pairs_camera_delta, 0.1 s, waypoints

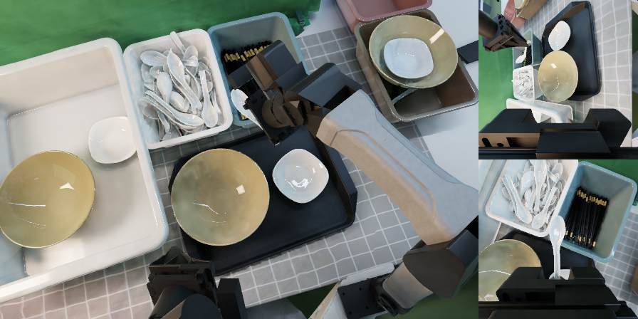R 72 -51 643, -23 -2 97, 79 -58 17, 11. L -112 174 535, 18 -38 91, 18 92 35, 32. Camera 766, -1 -30 -95

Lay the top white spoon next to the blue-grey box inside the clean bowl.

R: position x=-11 y=+89 z=-33 rotation rx=-3.3 ry=-2.2 rz=-15.4 grip=-11 | L: position x=-75 y=-5 z=-20 rotation rx=+2.0 ry=-5.8 rz=-20.4 grip=+11
